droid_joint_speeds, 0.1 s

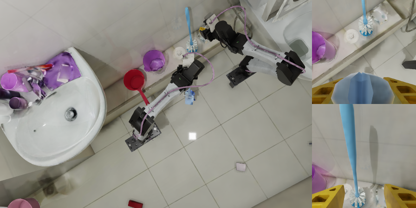R joints 19 52 27 -4 8 6, 301 -270 415, 86 16 -49, 17 -99 -2, 43. L joints -76 108 89 -43 -22 -35, 169 -79 404, 46 -33 -82, -58 -81 0, 38. Camera -105 62 1665, 16 8 -98, -53 -83 -16

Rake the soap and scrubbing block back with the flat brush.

[-0.29, -0.02, 0.08, -0.10, -0.32, -0.19, 0.53, -0.25, -0.14, -0.39, 0.34, 0.11, 0.11, 1.00]
